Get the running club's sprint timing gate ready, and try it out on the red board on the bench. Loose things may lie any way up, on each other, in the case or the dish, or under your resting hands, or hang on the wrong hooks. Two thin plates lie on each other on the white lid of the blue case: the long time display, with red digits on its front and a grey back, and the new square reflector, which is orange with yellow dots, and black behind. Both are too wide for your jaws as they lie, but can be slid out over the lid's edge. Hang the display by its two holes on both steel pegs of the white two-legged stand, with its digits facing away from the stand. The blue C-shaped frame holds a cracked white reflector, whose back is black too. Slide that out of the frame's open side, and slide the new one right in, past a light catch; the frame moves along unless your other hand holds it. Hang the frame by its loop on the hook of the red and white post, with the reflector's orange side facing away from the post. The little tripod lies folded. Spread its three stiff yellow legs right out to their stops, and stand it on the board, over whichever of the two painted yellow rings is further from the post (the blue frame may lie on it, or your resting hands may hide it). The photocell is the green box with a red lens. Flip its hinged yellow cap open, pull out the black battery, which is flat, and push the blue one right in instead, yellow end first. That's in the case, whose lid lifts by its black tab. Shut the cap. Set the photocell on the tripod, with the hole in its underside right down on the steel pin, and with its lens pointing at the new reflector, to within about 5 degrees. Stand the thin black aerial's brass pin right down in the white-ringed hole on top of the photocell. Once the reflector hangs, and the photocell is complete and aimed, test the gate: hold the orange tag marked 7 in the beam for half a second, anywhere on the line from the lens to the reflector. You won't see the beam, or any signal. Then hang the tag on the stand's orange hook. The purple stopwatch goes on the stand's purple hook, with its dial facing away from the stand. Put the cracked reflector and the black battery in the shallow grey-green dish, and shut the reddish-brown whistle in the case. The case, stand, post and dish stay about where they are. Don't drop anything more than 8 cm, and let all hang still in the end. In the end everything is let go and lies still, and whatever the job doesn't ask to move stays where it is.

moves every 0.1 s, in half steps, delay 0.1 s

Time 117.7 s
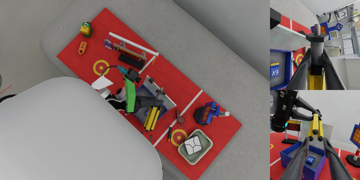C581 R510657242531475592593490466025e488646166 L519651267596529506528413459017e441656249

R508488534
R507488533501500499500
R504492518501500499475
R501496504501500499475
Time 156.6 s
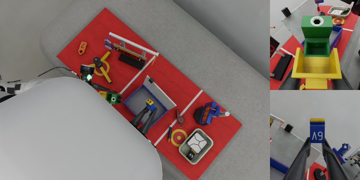C581 R513644262554474580557441443019e501655184 L485660269593535488480522405028e403639267

R483464503522478439490e521498502
R483466503522478439490e514498503
R483472503522478442490
R482474501522478439490
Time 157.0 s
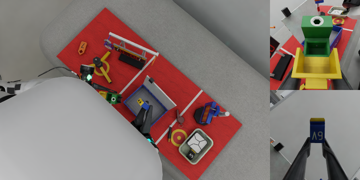C581 R509636262520443579537429440019e507654185 L485660269593535488480522405028e403639267

R479476501520478438490
R476478501519476439490e525494520
R476482501519476439490e520494523
R477486503519478439490
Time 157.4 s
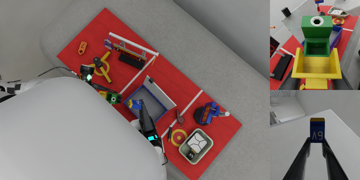C581 R503631263477432569515427433019e516653190 L485660269593535488480522405028e403639267

R477486503520478438490
R476490501519478439490
R473492501517478438490
R472496503517478438490
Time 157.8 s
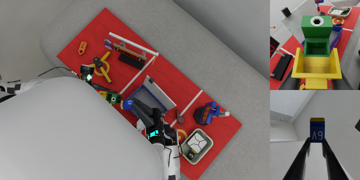C581 R498628263436444552495435424019e522650196 L485660269593535488480522405028e403639267

R473500501519480436490e520484537
R475502503520482438490
R473504504519482439490
R470510504520482438490
